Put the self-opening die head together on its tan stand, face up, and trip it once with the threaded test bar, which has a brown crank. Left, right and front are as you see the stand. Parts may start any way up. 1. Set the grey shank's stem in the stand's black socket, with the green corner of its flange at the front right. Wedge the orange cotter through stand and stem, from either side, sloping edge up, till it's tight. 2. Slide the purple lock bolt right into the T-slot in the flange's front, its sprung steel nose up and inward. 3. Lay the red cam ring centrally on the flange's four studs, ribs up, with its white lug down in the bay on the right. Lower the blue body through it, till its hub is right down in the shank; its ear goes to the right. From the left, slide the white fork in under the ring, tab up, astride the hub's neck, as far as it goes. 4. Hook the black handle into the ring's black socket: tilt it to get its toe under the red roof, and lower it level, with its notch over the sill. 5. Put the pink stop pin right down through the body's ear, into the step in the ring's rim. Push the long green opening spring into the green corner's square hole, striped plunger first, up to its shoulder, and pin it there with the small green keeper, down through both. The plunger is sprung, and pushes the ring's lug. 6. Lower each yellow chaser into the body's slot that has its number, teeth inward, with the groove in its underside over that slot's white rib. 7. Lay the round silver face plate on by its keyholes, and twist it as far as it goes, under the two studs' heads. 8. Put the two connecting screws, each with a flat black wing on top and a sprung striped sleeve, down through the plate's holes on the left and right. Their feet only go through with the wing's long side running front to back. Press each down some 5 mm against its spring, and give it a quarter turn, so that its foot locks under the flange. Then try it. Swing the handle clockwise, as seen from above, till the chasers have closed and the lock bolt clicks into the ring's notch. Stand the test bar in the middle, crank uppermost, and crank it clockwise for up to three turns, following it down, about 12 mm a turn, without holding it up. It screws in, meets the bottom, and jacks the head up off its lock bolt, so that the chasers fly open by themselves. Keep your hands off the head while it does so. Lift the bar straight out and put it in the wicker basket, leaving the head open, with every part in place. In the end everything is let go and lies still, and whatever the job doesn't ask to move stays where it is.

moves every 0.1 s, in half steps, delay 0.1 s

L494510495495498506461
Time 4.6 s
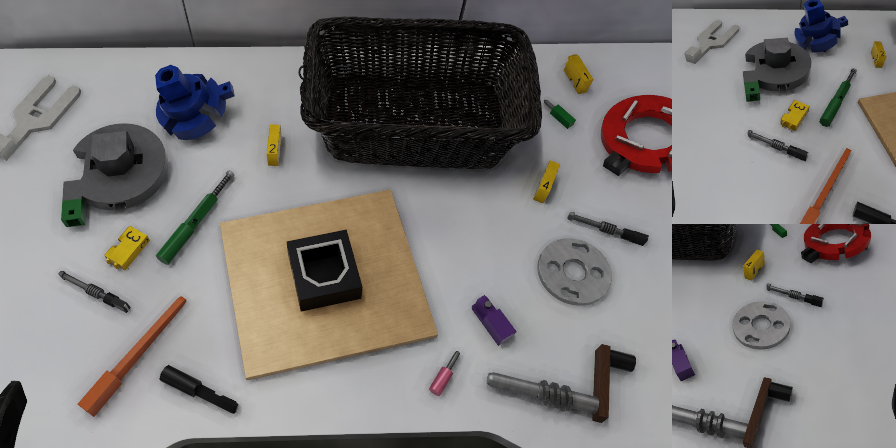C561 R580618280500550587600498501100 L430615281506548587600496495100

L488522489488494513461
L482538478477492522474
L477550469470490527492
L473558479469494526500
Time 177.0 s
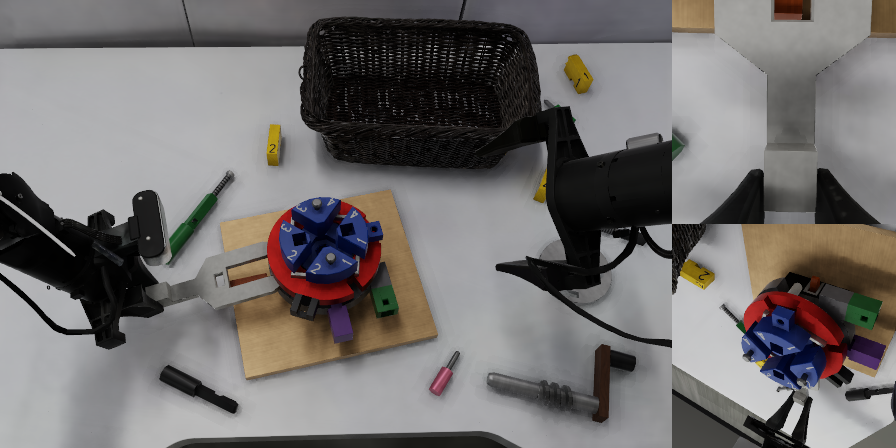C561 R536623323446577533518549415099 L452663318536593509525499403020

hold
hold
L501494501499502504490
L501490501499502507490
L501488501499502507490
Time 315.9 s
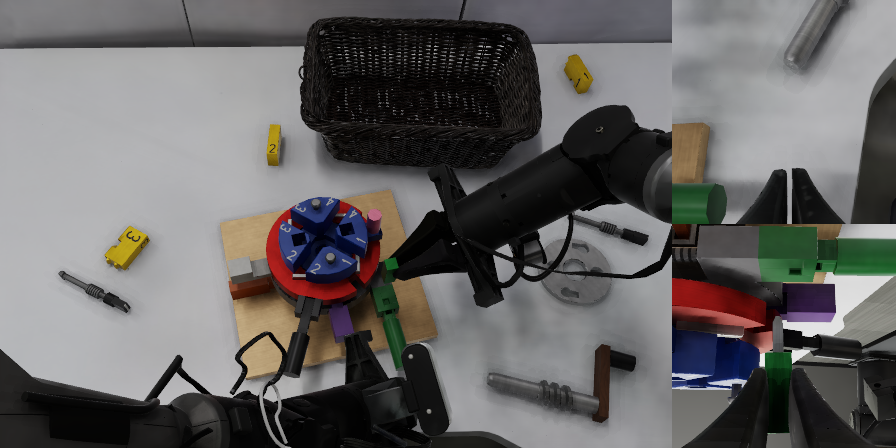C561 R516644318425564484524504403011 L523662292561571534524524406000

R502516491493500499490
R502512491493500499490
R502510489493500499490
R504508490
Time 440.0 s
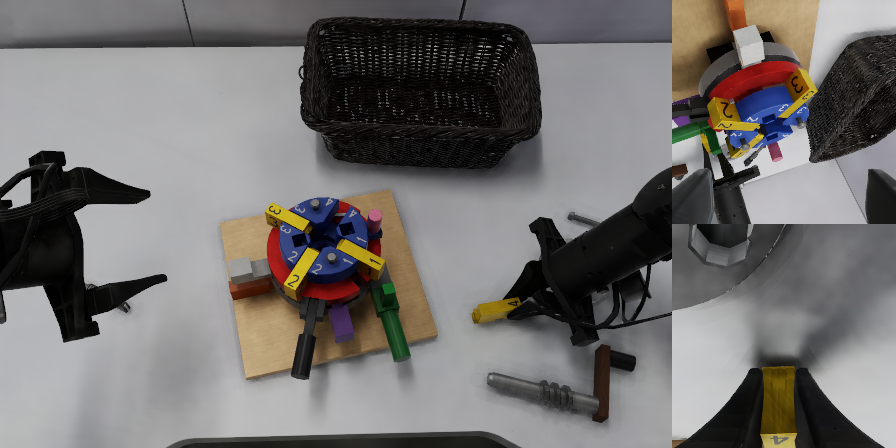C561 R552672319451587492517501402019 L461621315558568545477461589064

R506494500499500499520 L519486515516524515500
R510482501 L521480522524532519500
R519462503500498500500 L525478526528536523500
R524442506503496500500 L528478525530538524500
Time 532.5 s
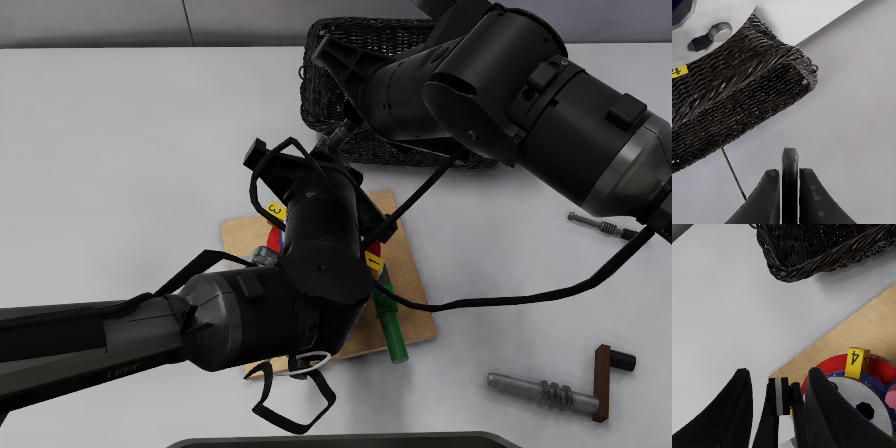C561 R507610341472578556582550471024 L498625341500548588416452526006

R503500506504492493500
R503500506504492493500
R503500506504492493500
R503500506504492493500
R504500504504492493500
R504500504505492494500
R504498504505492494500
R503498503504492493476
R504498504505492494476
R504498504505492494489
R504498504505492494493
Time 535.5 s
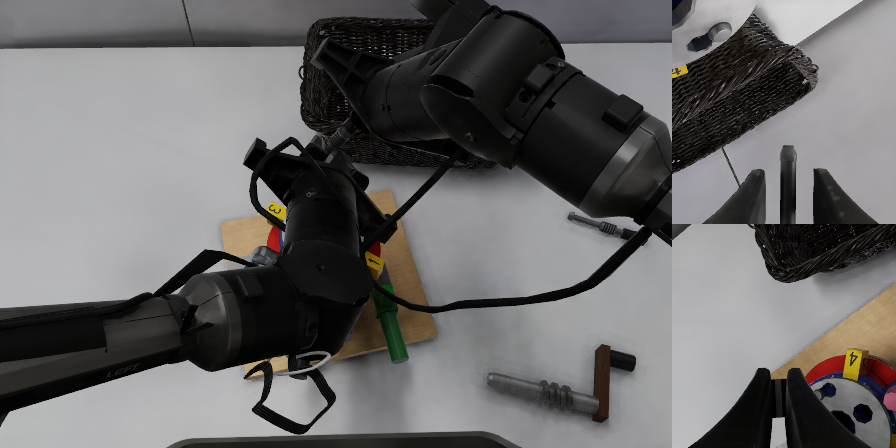C561 R507610341473578556582549471008 L498625341500548588416452526019

R502496504505492494493
R502496504505492494493
R502496504505492494493
R502496504505492494493 L503504500
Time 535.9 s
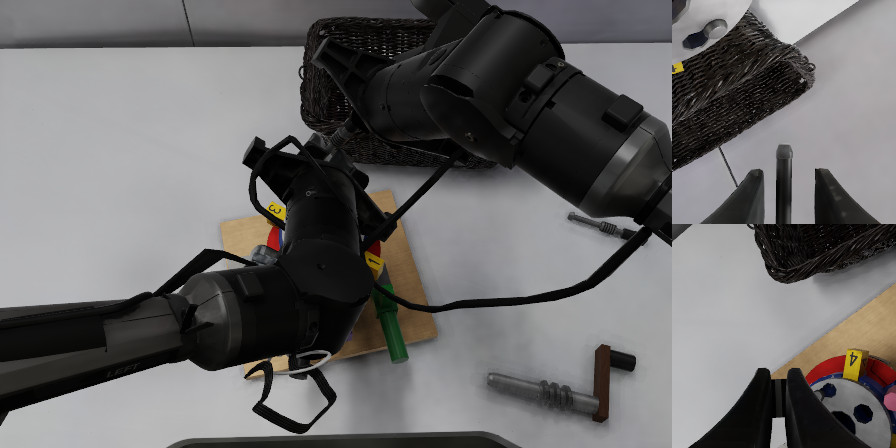C561 R507610341473578556582549471008 L498625341499548588416452525020

R502496504505492494493 L503504500
R502496504504494496493 L502498489
R502496504 L502494477
R501498501 L501486463
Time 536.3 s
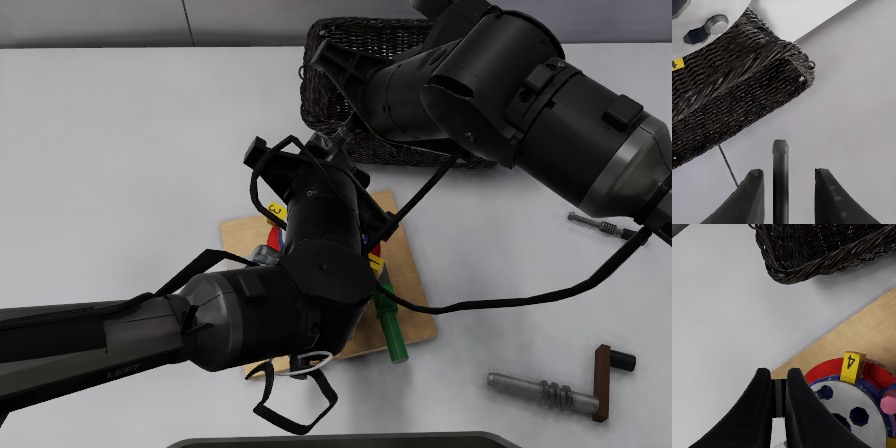C561 R507610341473578556584548473008 L499624340499548588416452525020

L498480455
L489464447499498489500
L483454441499494477500
L476448454500492465500
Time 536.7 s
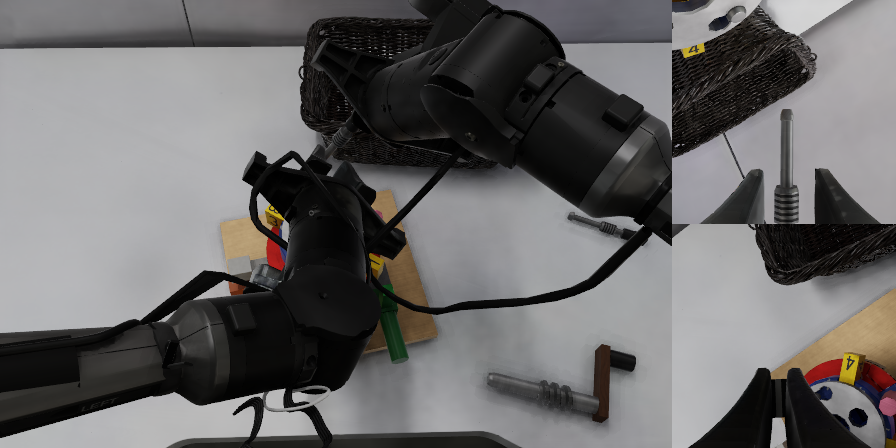C561 R507610341473578556584548474008 L499617331502547588412458524020

L474448469501490455500
L473454479500490452500
L476458481502490450500
L479468481500492449500
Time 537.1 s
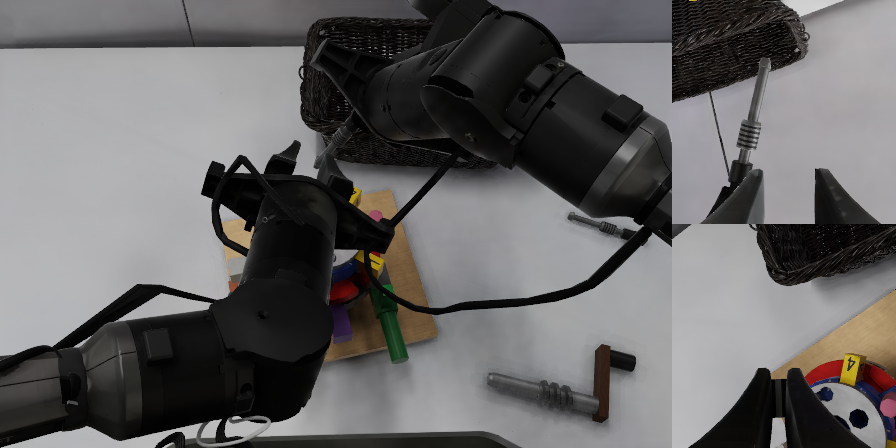C561 R507610341473578557584548474008 L494609328507545589404479518020

L483474480499494448500
R493500493501492493493 L486484479497496449500
R485502489504486487493 L490488478496498448500
R475506480506478478493 L492498476493498448500
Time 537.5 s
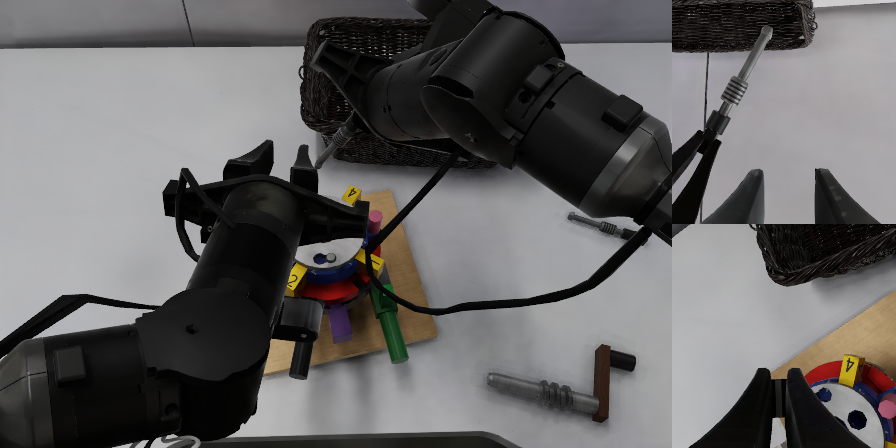C561 R507610341473578557586546477007 L491605325514543589401507512020

R467510473507474471493 L493504475492498449500
R460514469507470466493 L494512473489498450500
R460514467509468463493 L496516472487498448500
R460512467509468463493 L496522469485500448500
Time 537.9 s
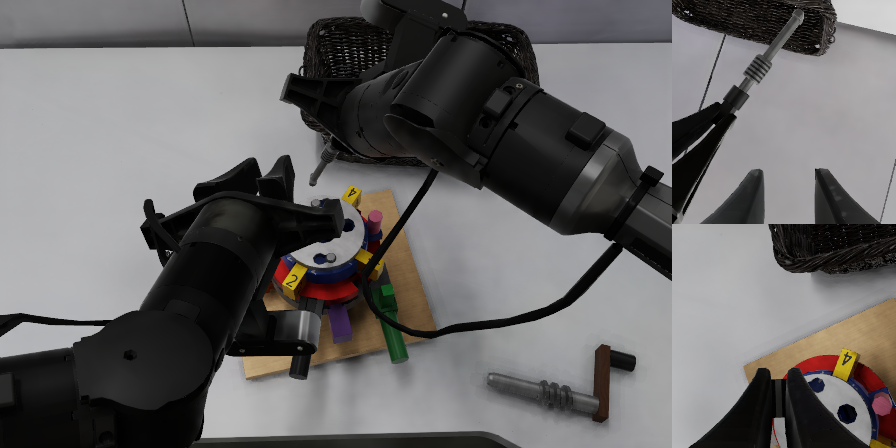C561 R501612336477579557595530496007 L488606321523542588408538506020

R461510465511468464493 L497526468485500448500
R464508468511470464493 L497528468483498450500
R467508468511472467493 L497530468480498450500
R472508472510476471493 L495532466478498450500
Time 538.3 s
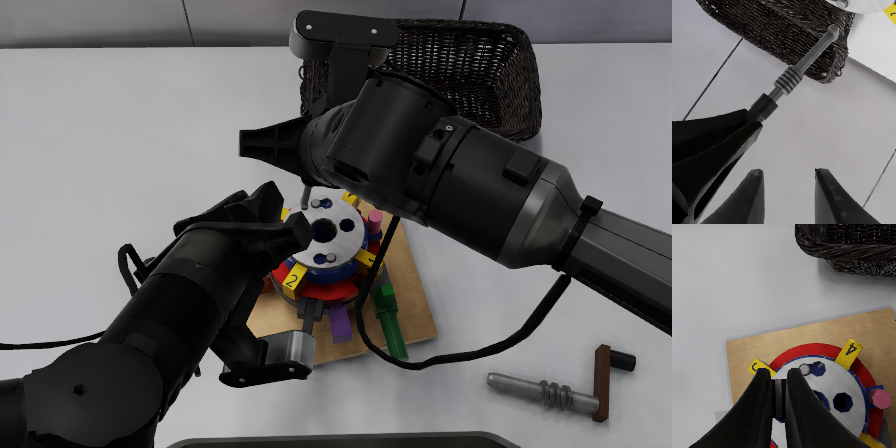C561 R496613332481579558598514513007 L486610317530543585419559499020

R475510474509480473493 L495534466476498452500
R481518483506486481493 L494534465476498452500
R485526487504492487493 L495536463475496453500
R494532492501496493493 L494538462473496452500
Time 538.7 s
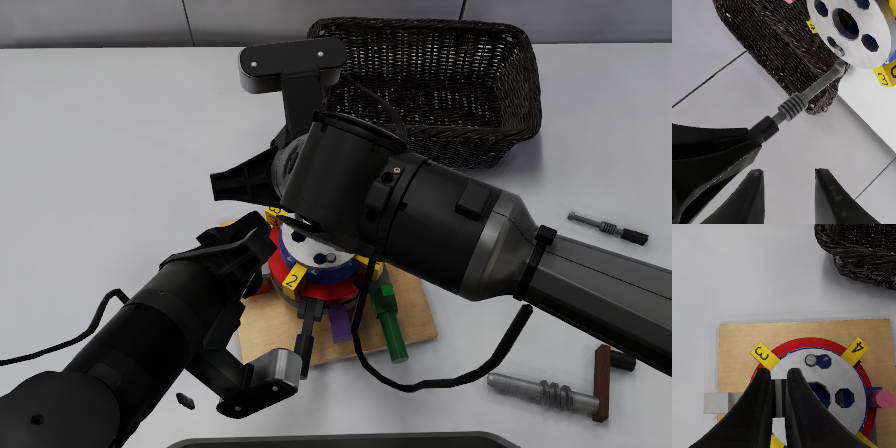C561 R492615329484579560597503523007 L484615312538544581437577488020

R495540493 L491538462472496453500
R496530496 L491540462471496455500
R496518496 L491540462469496456500
R494508497 L491538462470496459500
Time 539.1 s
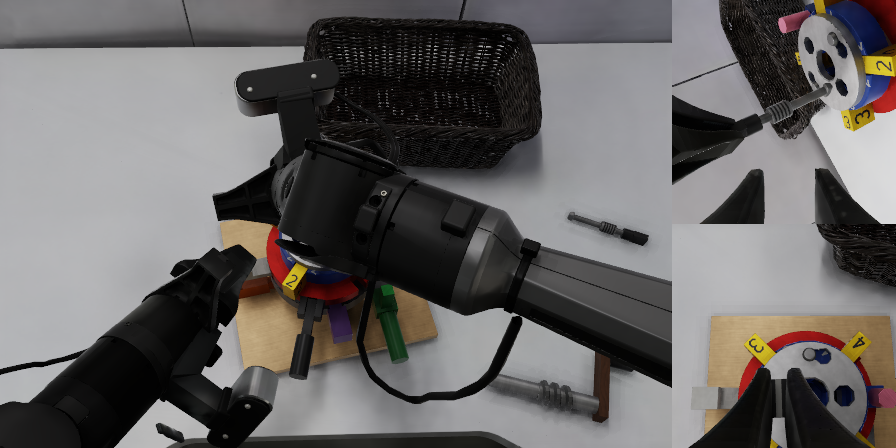C561 R492620329484579559597500525007 L481621307545546577458587473020

R496506496 L493536466473496465500
R496506496 L496530472477496471500
R496506496 L497524476480498477500
R496506496 L498520479485500481500
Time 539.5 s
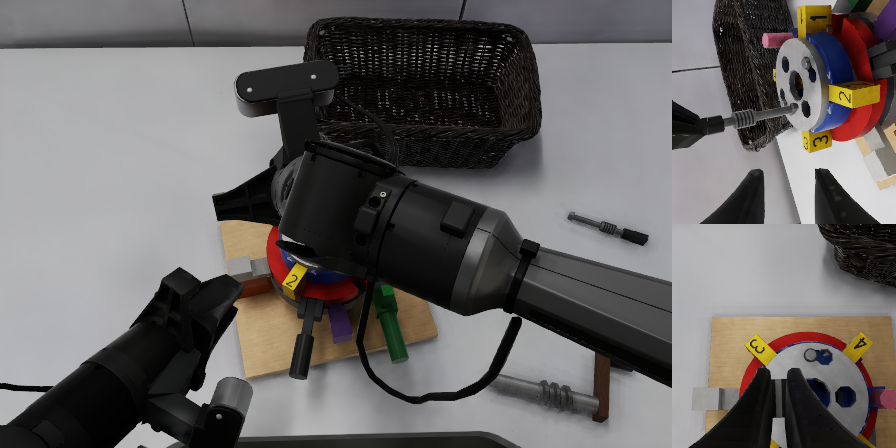C561 R492619329484579560597501525007 L479626303550547573475588460020

R496506496 L499518480485500484500
R496506496 L498518482486500485500
R496506496 L499518483488500486500
R497504497 L498520482488500486500
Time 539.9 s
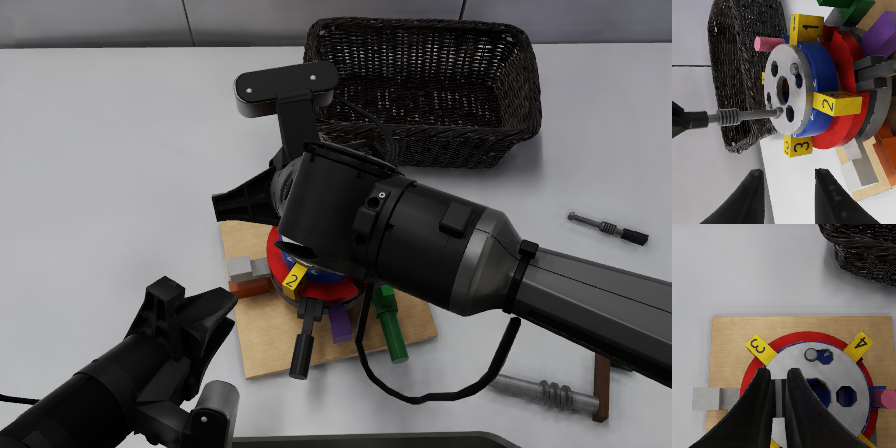C561 R492620329484579559597501525007 L478628301551547571481587455020

L499516483489500488500
L502512486491502492500
L504508490494502495500
L502506491497504497500
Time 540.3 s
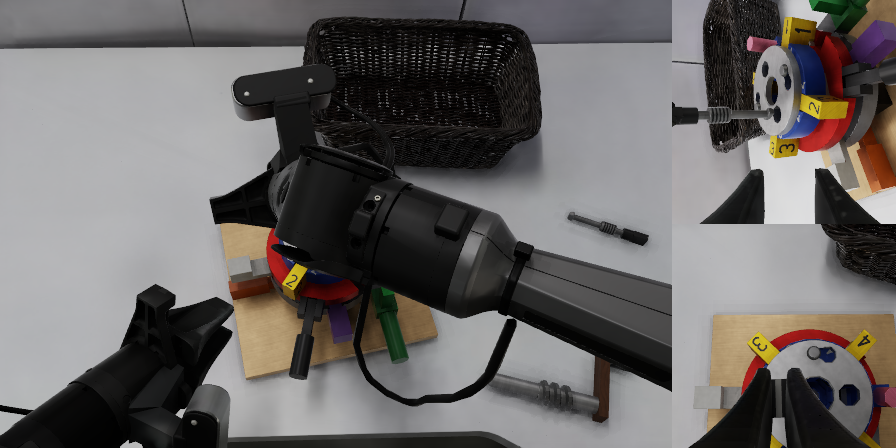C561 R492620328484579559597501525007 L478629300553548571485587452020

L502506491
L504506493
L504506493
L504506493
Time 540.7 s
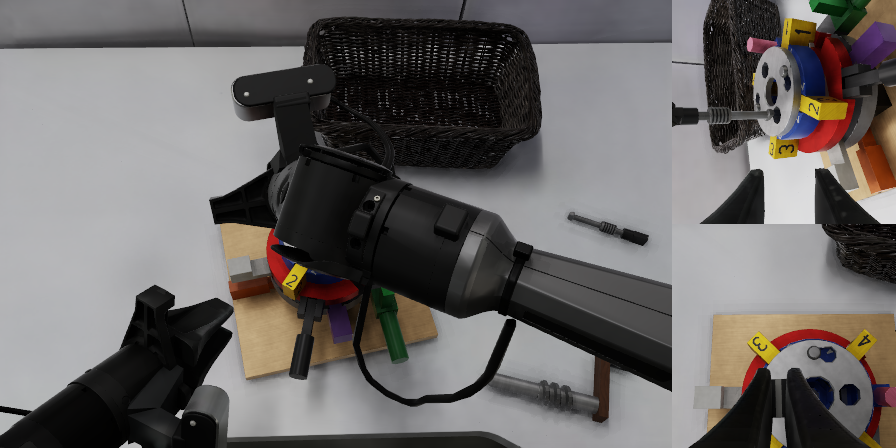C561 R492620328484579559597501525007 L477629300553547571486587452020

L504506493
L504506493
L504506493
L504506493
L503506494
L503506494
L501504496
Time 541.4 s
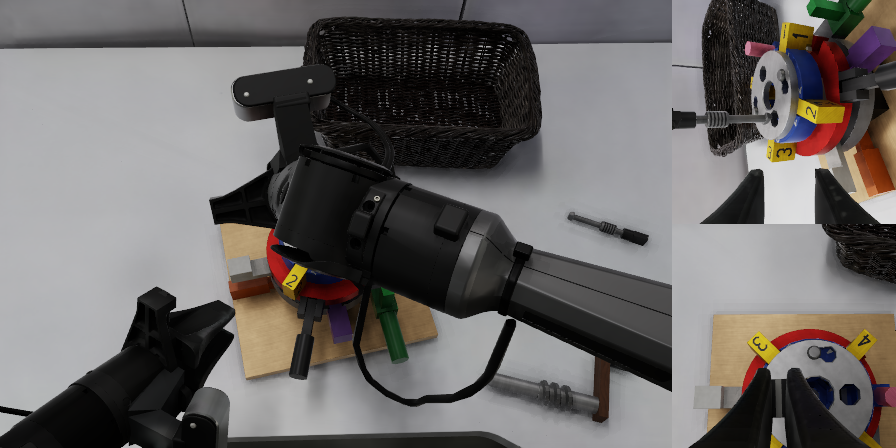C561 R492620328484579559597501525007 L478629299554548569485586452020

hold
hold
R500506500
R499512501501502499493
R499512501
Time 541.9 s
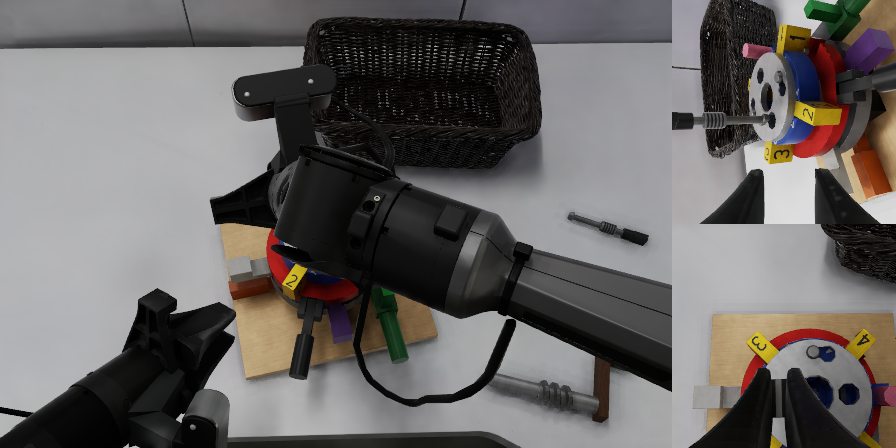C561 R492620328485579560597501524007 L478630299554548569486586452020

R497518500
R500520500
R500518500
R499516499
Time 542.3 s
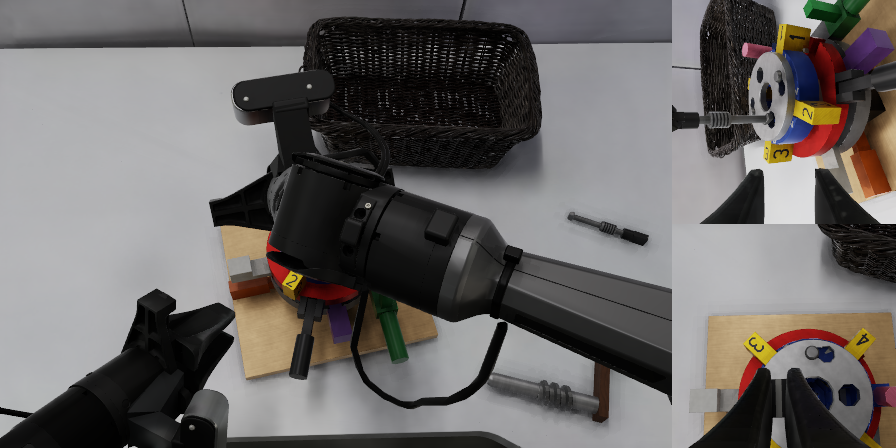C561 R492622329486579560597499523007 L478630299554548569486586452020

R497510500
R497508500
R497506500
R497506500
R499506499
R499506499
R497506500
R497506500
R497506500
R497506500
R497506500
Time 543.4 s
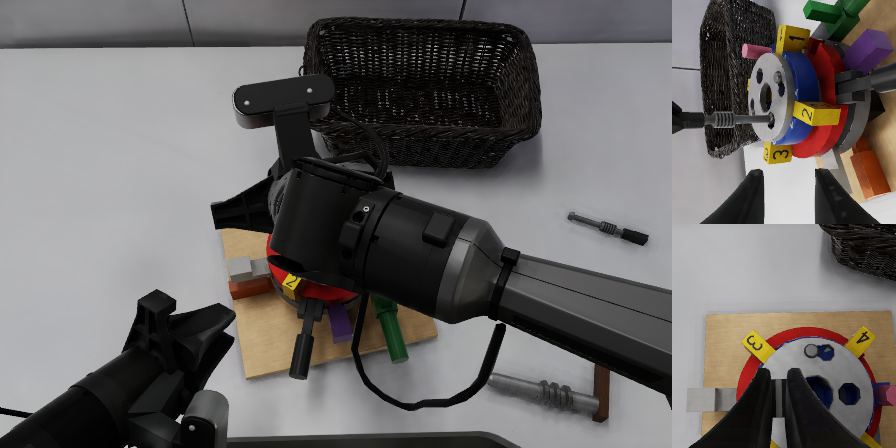C561 R492623329486579560597500523007 L478630299554548569486586452020

R499506499
R500504500
hold
hold
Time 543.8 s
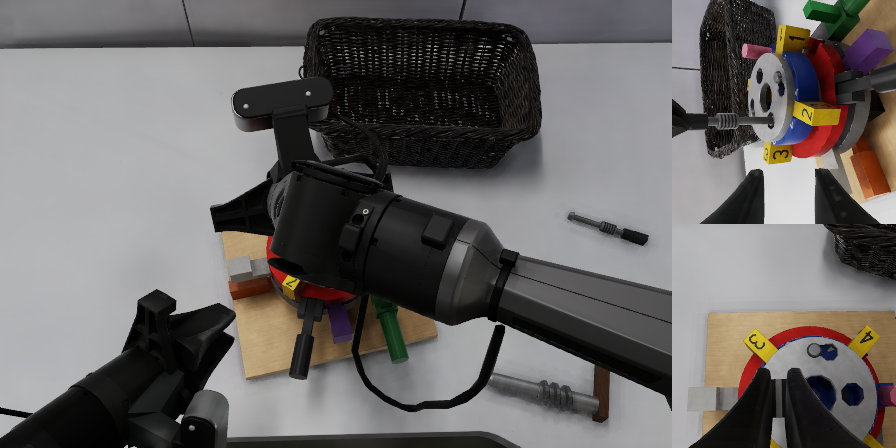C561 R492623328486579560597500524007 L478630299554548569486586452020

hold
R500512500
R500522500
R500524500
R499516501
R499514501
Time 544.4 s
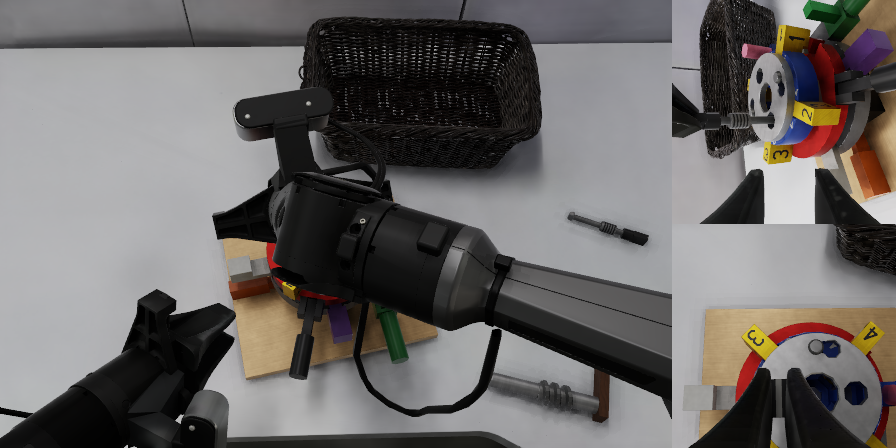C561 R492627328486579560597499524007 L478630299554548569486586452020

R500514503
R501514501
R501516501
R501516501
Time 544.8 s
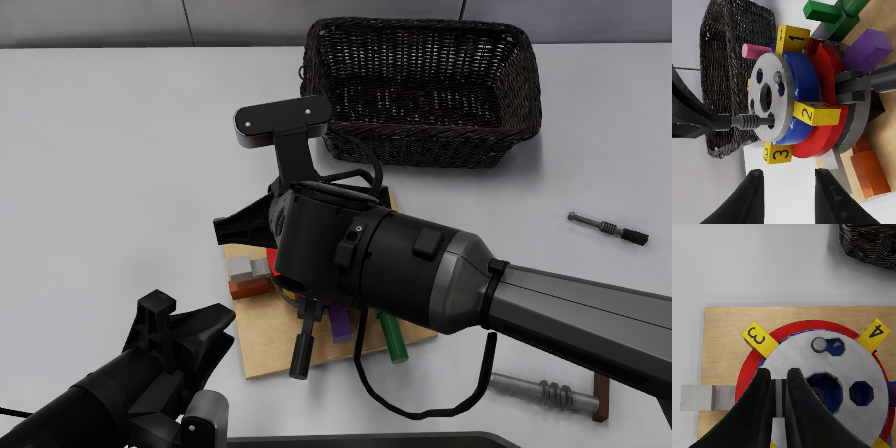C561 R492629328485579560597500524007 L478630299554548569486586452020

R500514503
R500508503
hold
hold
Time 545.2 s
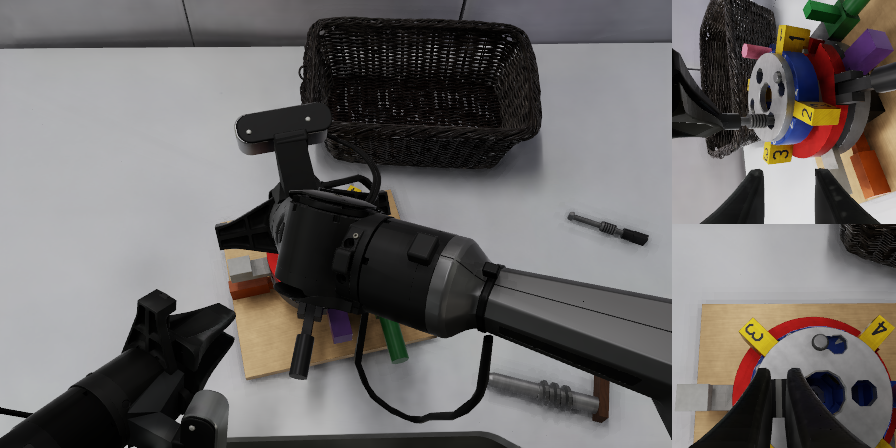C561 R492630328486579560597499524007 L478630299554548569486586452020

hold
R500514500
R499528501
R499536501
R500536503
